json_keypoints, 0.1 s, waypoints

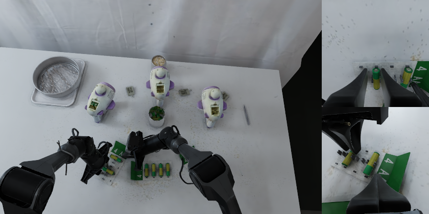R 292 126 13, -19 75 -64, 98 9 -19, 0. L 230 204 22, -8 -15 -99, 92 -40 -2, 22. Camera 14 -20 1003, 46 2 -89, 9 -100 2
{"right": {"points": [315.6, 36.4, 89.5, 282.7, 125.0, 14.9, 302.2, 126.9, 11.2]}, "left": {"points": [239.9, 222.1, 140.1, 249.6, 195.8, 21.4, 210.6, 212.7, 22.1]}}

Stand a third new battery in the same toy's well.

{"right": {"points": [314.9, 37.8, 86.2, 281.3, 125.1, 10.3, 300.8, 127.0, 6.5]}, "left": {"points": [241.7, 221.4, 136.2, 253.1, 193.7, 18.1, 214.0, 210.1, 18.1]}}
